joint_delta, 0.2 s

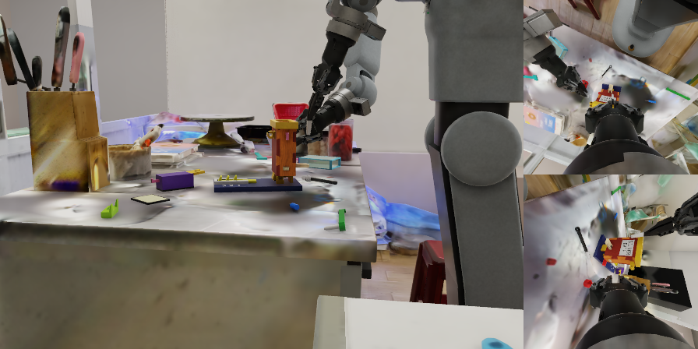R joints -146 -39 44 118 -7 -21 40, 412 -134 93, 65 63 -42, 27 32 91, 19. L joints 118 91 -81 -121 -39 37 36, 338 -28 172, 34 1 -94, -39 91 -13, 5. Camera 256 1110 236, 17 -97 -18, -99 -17 0

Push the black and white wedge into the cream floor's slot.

R500500500500500500500501 L586503479551630508602495
